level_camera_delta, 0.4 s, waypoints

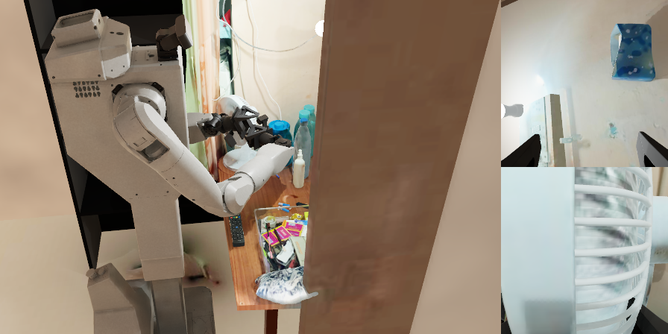R -2 1129 1914, -64 8 76, 77 0 64, 58. L 34 911 1613, 84 -30 -46, 40 91 14, 67. Camera 1330, 0 56 83, 100 0 0

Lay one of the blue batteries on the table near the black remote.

R497501496500504500485 L500500500500500500499
